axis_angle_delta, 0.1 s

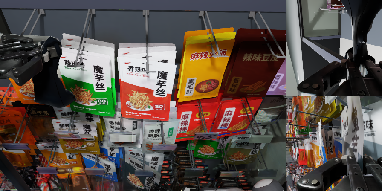R 431 -71 57, 55 75 35, 83 -54 -15, 8. L 292 152 984, 47 -88 -11, 88 47 0, 10. Camera -119 -14 1326, 65 -2 -76, -1 -100 2

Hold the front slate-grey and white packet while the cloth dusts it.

right position: -1.9 -0.5 1.0; rotation: 0.38 0.69 0.62 4.2; gripper: 0.7
left position: 0.0 0.0 0.0; gripper: 0.0
